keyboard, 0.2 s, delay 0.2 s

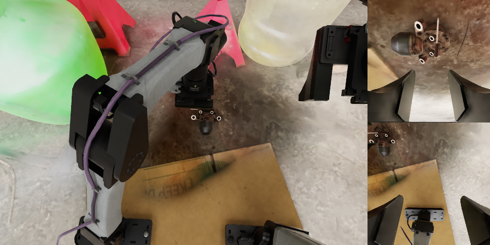R 248 304 177, 1 89 46, 100 3 -6, 87. L 52 528 287, -1 100 -2, 5 2 100, 50. Camera 629, -2 92 39, 100 2 0

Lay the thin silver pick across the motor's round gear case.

L> f1
